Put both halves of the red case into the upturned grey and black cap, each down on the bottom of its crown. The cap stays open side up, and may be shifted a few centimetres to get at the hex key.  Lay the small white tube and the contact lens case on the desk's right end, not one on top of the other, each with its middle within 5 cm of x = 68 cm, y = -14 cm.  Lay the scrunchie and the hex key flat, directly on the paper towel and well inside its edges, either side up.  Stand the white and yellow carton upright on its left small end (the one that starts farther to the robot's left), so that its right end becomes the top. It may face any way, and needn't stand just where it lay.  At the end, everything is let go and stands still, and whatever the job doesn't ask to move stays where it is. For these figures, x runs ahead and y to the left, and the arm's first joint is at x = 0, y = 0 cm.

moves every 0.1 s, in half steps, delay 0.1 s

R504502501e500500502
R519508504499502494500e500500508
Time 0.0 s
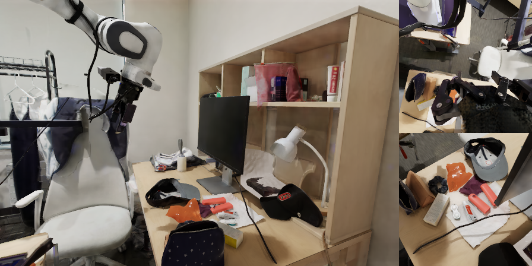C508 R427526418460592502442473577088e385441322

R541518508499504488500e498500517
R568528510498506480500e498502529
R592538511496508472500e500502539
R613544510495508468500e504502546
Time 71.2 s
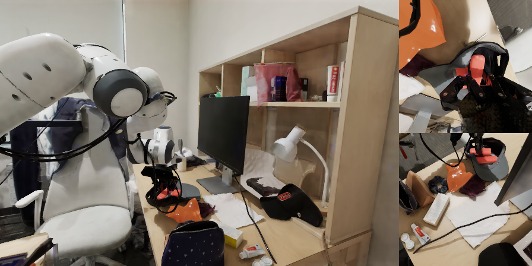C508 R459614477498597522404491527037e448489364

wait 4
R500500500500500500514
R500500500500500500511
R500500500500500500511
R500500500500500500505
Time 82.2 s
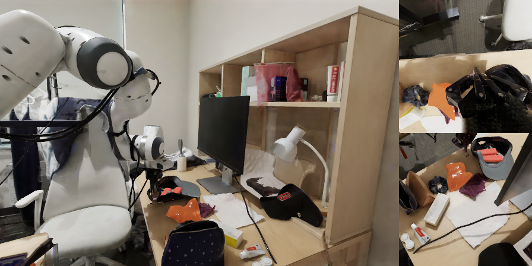C508 R452610460500600502466498594003e437475365

R580406493499488494497
R591446495499488496497
R572472501500490500497
R575484508500490502497
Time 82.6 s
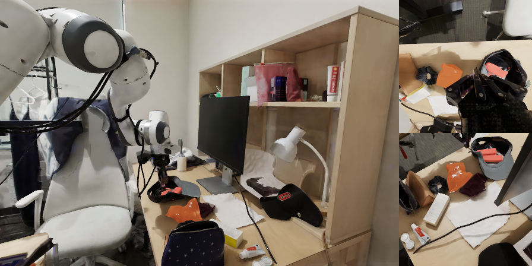C508 R463599458505600502462500593003e436470361

R583490517500488502497
R595494523500488502497
R580496522500490502497
R585498523500490502497
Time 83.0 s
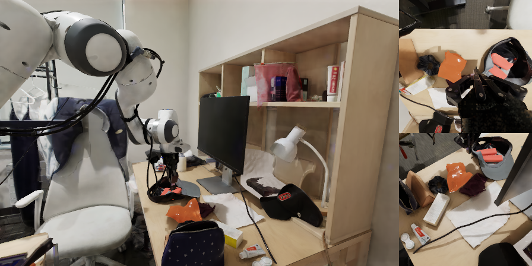C508 R475598459507600503459500591003e439472360

R589498524500490502497
R600496526502488500497
R585496525502490502497
R589498524502490500497
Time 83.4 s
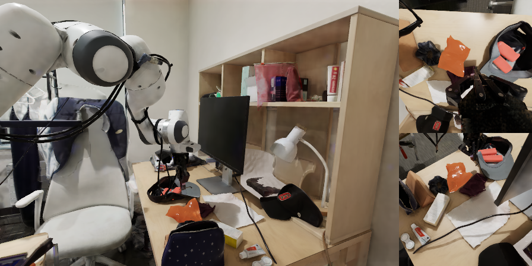C508 R486598461507600504456500590003e442477361

R593498523500490500497
R604498525500488500497
R589498522500490500497
R593500523500490500497
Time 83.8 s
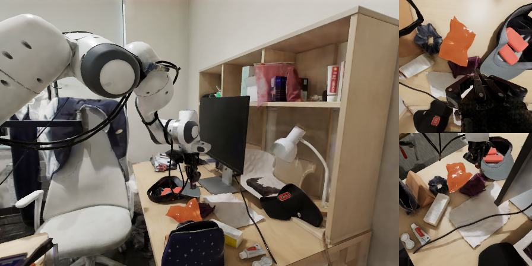C508 R498598463508600505453500588003e446483362

R597502522502490498497
R605502524502488498497
R590502519500490498497
R588518520500488498497
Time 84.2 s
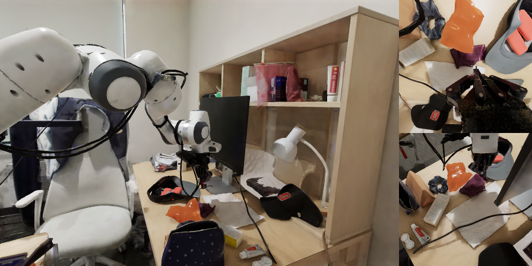C508 R510598465509599506451499587003e449490364

R587532522500488498497
R593544523501486496497
R574536519502490498497
R552548513500492498497
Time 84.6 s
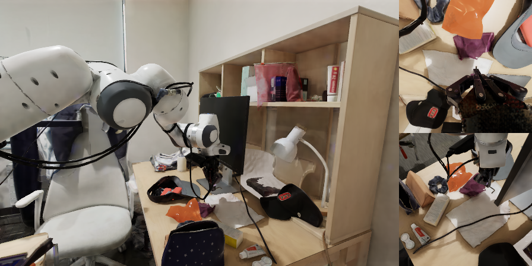C508 R520603467510599507447499585003e451499367

R533552509500492498497
R522552508500492498497
R518546506500494498497
R520536506502494498497
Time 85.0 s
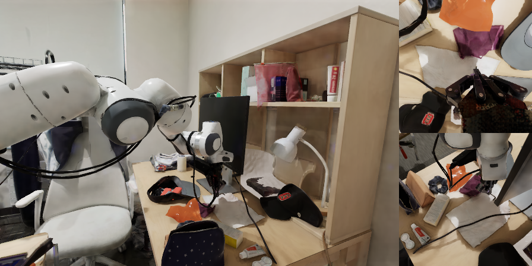C508 R521611467510599506446500584003e452507369

R522528506501494496497
R522522506501494496497
R522518506501494496497
R522510506502494498497
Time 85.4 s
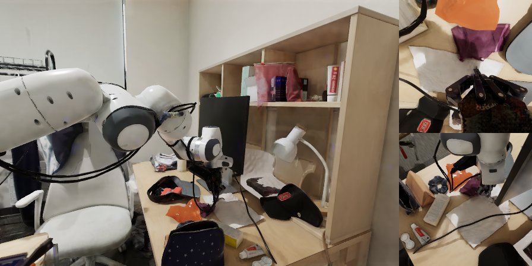C508 R521616468510599506445500584003e452510370

R522510506
R521512504
R519514504
R519512504
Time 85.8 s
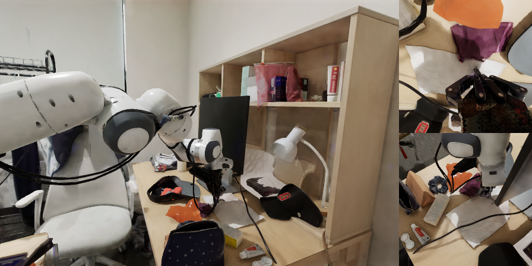C508 R521618468510599506445500583003e452512370

R519506504
R519502504
R519498504
R519496504
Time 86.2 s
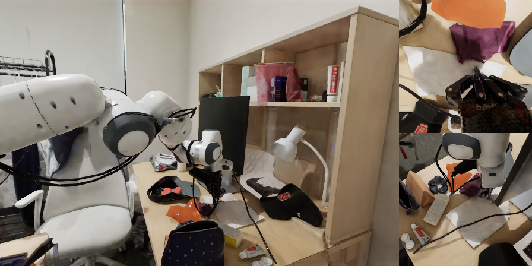C508 R521619468510599506445500583003e452513371

R519498502
R517498502
R511500502
R504502501
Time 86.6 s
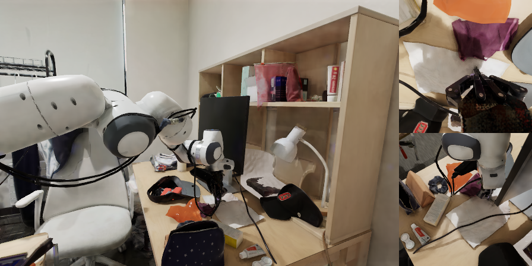C508 R524618468511599507443501582003e452514371

hold
hold
hold
hold
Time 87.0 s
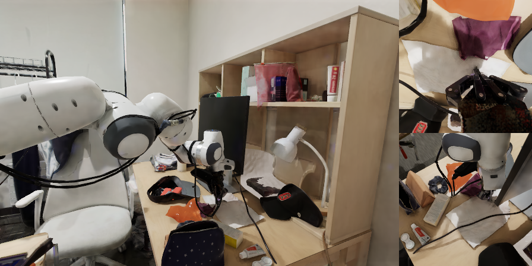C508 R524619468511599507443500582003e452514371

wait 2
R500498498500502500514
R500498498500502500512
R498498498500502500511
hold
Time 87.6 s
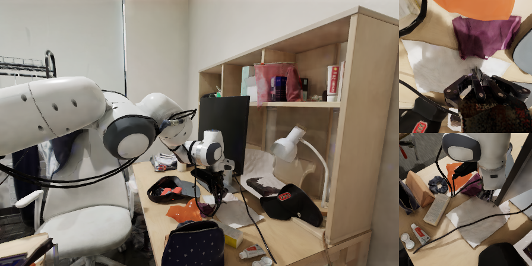C508 R524619468511599507443500582016e452514371

hold
hold
hold
hold
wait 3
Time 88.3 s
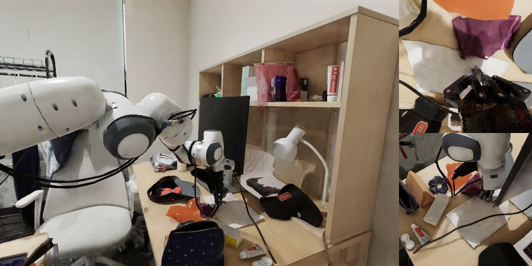C508 R524619468511599507443500583015e452514371

R493460495500498500500
R490420492498496500500
R470386474497488503505
R449366452495482505505
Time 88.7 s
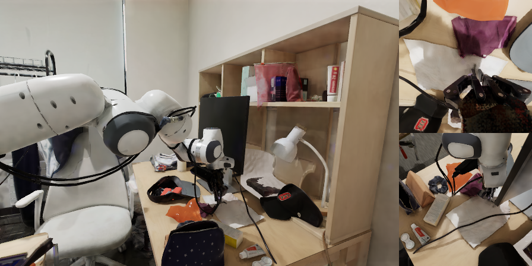C508 R524612470513599509443500582017e452508369

R430392423491476508508
R422422402490474510500
R417452391490472510500
R432476414491476508500
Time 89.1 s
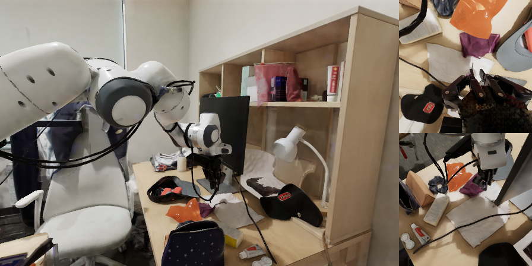C508 R517599461509599506436501577025e451493362

R436486420495478505500
R435488426497476505500
R432486423499474504500
R446482440499478504500
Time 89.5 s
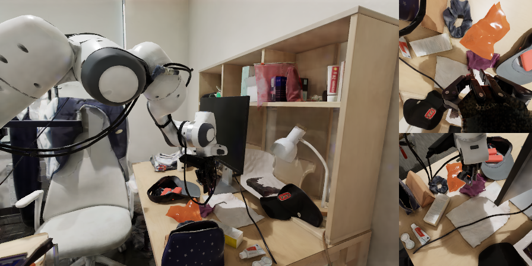C508 R509599449506600504431502572025e451482354

R447478436498478502508
R445478434500478502508
R438478430500476502505
R451478445500480502500
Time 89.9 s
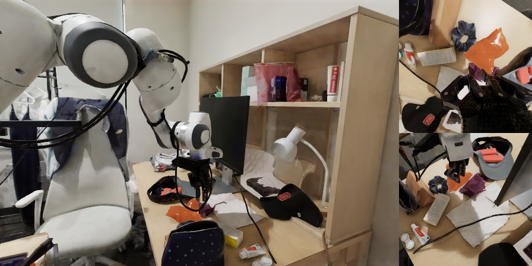C508 R502600439504600502426502567033e449475348

R451478443500478502504
R449480443500474502500
R447482442500474502500
R455480452500476502500
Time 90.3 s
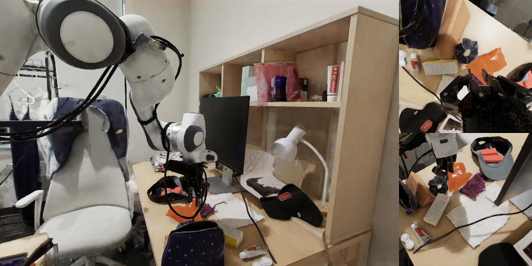C508 R496600429502600500422501562037e446470343

R466492466502478502505
R476500483502478500505
R482506494504480499500
R488506501504480499500
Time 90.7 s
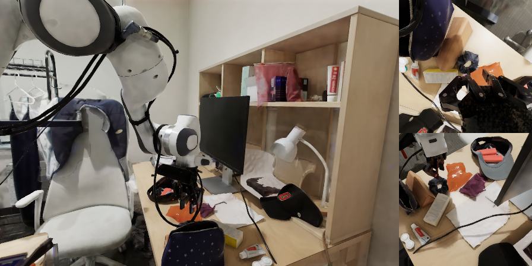C508 R489603421499600499418500557042e444467339

R497504505503482497500
R506502507503482497500
R508500509503482497500
R508500510503484497500
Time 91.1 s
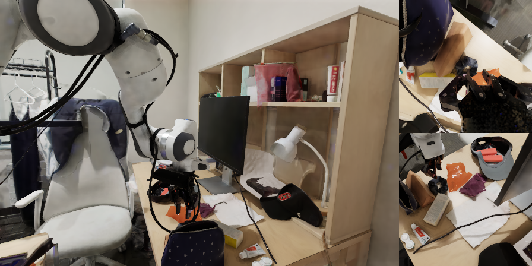C508 R487606418498600498416500554042e444467339

R509502512503484497500
R509502514505484497500
R510500520505484497500
R511496524505486497500
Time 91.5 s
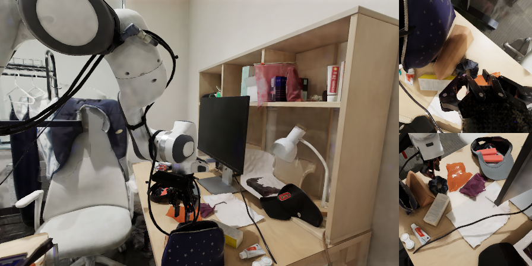C508 R486607417498600497415500552042e444467339

R514494526505488497500
R514492528505488497500
R514492528505488497500
R514492528505488497500
R512494526505490497500
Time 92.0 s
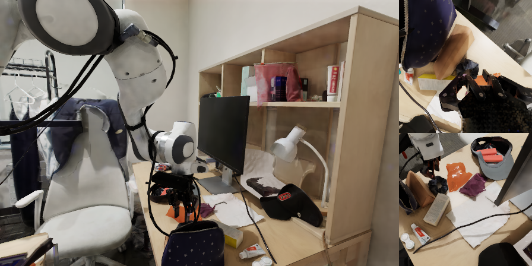C508 R487607417499600498413501550042e445467339

R509494523504494499500
R505498515
R504500509
hold
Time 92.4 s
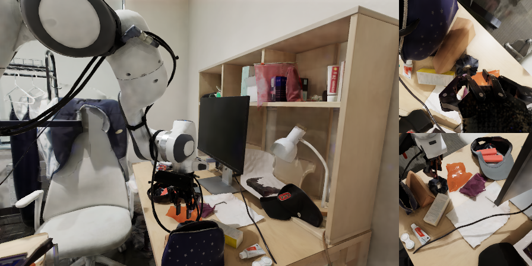C508 R488606420500600500412500548042e445467339

hold
R499500494
R499498494
R497498497
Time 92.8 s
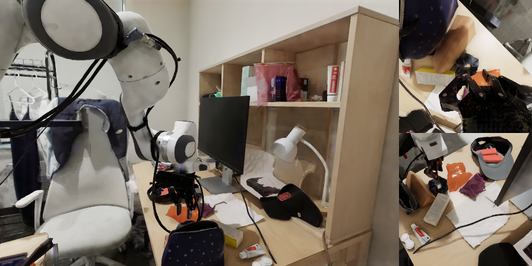C508 R488607420500600500412499548042e446468338

R497498497
R497498497
R499498496
hold
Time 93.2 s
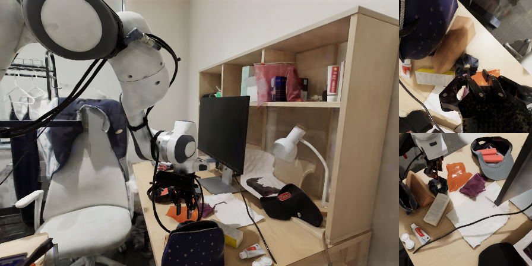C508 R488607420499600500412499548042e446468338

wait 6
R502518500
R502534502
R502540502
R499548506
R501548512
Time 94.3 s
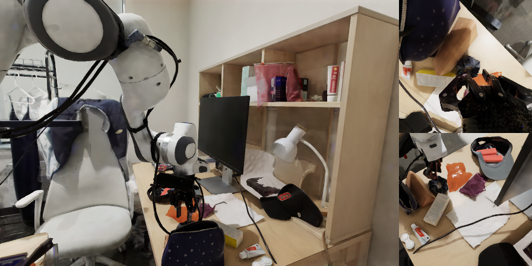C508 R488609418500600498411501546042e447469339

R502546518506504499500
R502538518506504499500
R502534518506504499500
R501532516506504499500
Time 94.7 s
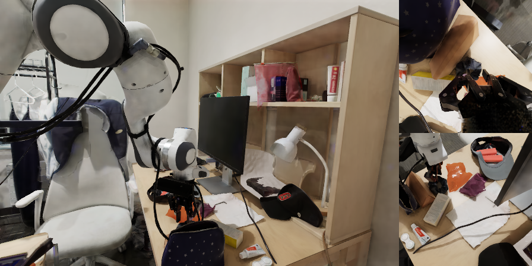C508 R488613418500600498411501546042e448471340

R503534516504504499500
R501536516
R501536516
R502530518506504499500
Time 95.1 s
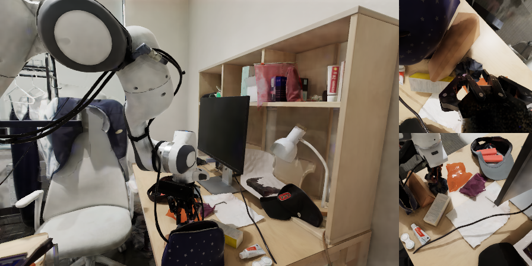C508 R488616418500600497411501546042e449473341

R502524518506504499500
R501520516506504499500
R501518514
R501516514
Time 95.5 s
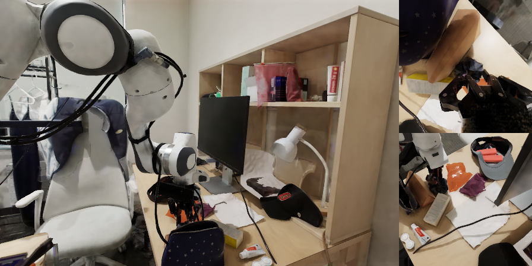C508 R488617418500600498412501547042e450474341

R501516514
R499516513
R498512509
R499508504
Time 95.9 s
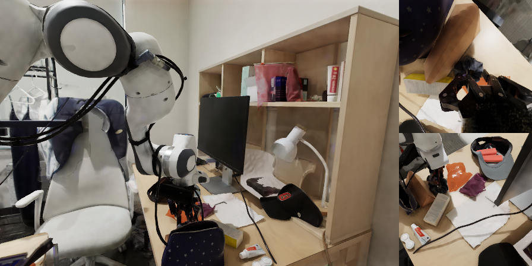C508 R488619420500600500412500548042e450475342

hold
hold
R502496498
R502496498
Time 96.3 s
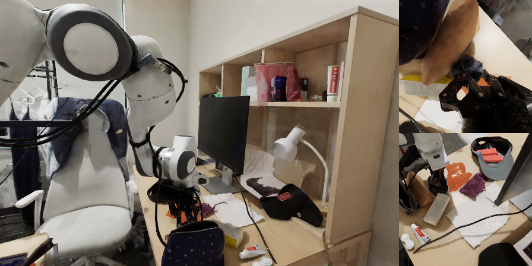C508 R488619421500600500412500548042e451475342

R500496498
R500496498
R500496498
R500496498
R500496498
R500496498
R500496498
R500496498
R500496498
R500496498
R500496498
R500496498
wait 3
R497500497
R497500497
R497500497498500500460
R497500497498500500460
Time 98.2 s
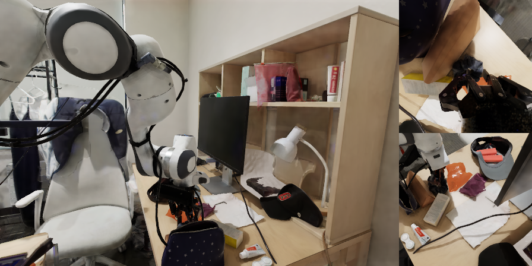C508 R488619421501600500412500548039e451475342

R497500497498500500461
R498500498498500500471
R498500498500500500476
R498500498500500500476
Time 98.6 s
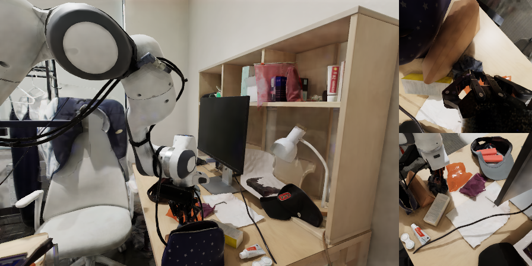C508 R488619420500600500412501548024e451475342

R500500500500500500476
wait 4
R500462500
R500422500500502500490
R512390510502516500490
R524370515503530497490
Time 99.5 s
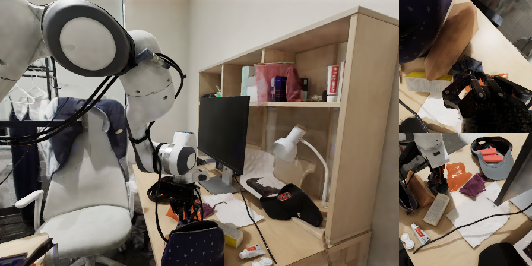C508 R489612422500600500414500550024e448472341

R545398527503538495490
R557434539503544495490
R554470542503538497490
R561496554504536499490
